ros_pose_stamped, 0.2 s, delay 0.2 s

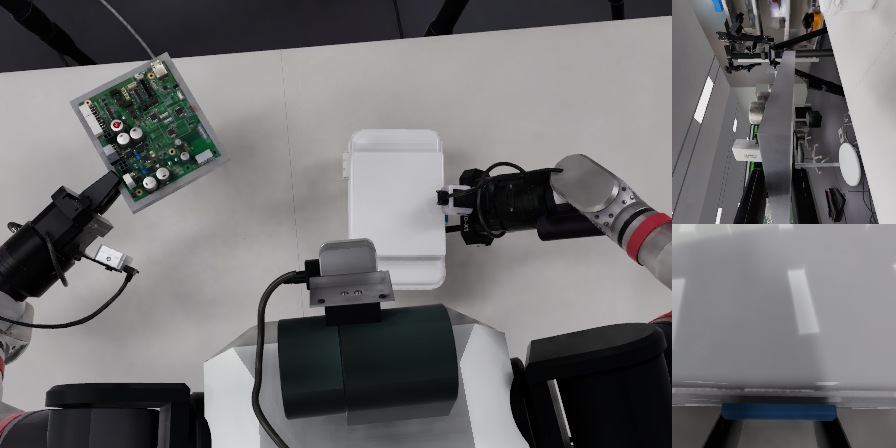R 262 -187 59, 7 72 -69, 100 -10 0, 48. L 329 311 211, 64 -77 -1, 0 1 -100, 16. Camera 85 14 1212, 15 -1 -99, -10 -100 0
right_pose: {position: {x: 0.2619, y: -0.1867, z: 0.0593}, orientation: {x: -0.681, y: -0.618, z: -0.293, w: 0.263}}
right_gripper: {position: 0.0476}
left_pose: {position: {x: 0.3295, y: 0.3114, z: 0.2111}, orientation: {x: -0.241, y: 0.668, z: -0.662, w: 0.240}}
left_gripper: {position: 0.0163}

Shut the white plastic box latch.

right_pose: {position: {x: 0.2629, y: -0.1819, z: 0.0563}, orientation: {x: -0.663, y: -0.596, z: -0.339, w: 0.301}}
right_gripper: {position: 0.0371}
left_pose: {position: {x: 0.3296, y: 0.3115, z: 0.2110}, orientation: {x: -0.242, y: 0.668, z: -0.661, w: 0.240}}
left_gripper: {position: 0.0000}
